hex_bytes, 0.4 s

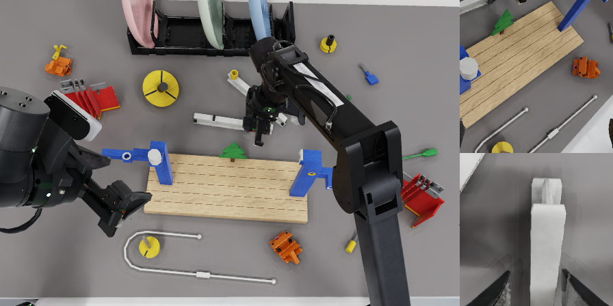R 78 833 460, -26 96 6, -14 2 -99, 30. L -119 524 200, 57 76 31, 71 -26 -66, 86. Camera 853, 4 91 42, 100 -4 0

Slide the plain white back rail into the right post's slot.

80080384D8077FC7FEA5C800800800800800800000
